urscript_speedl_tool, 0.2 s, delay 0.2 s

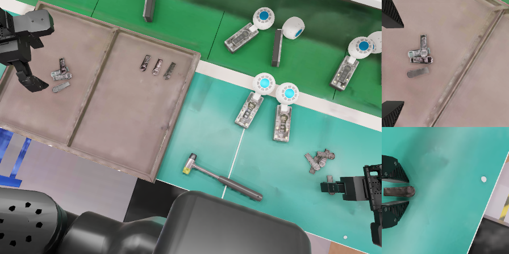R 392 850 -20, 0 100 0, -100 0 -5, 31. L -408 755 298, 0 100 0, 21 0 -98, 108. Camera 862, -1 98 18, 100 1 0

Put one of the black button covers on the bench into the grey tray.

speedl(in_tool([0.004, -0.001, -0.003, -0.01, -0.01, 0.00]), a=5) # right
rq_move(235) # right
speedl(in_tool([0.000, 0.000, 0.000, 0.00, 0.00, 0.00]), a=5) # left
rq_move(0) # left
